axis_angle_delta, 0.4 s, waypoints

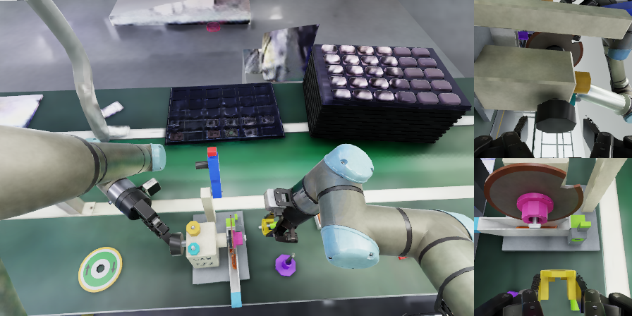R 302 -75 120, -1 35 -94, 100 4 0, 40. L 287 196 124, -68 -74 5, 8 0 100, 66. Camera 86 26 770, 56 -3 -83, -5 -100 0

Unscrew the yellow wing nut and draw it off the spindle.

right position: 0.1 -6.9 -6.6; rotation: 1.00 0.05 0.00 16.6; gripper: 0.0
left position: 0.7 0.7 -0.1; gripper: 6.6
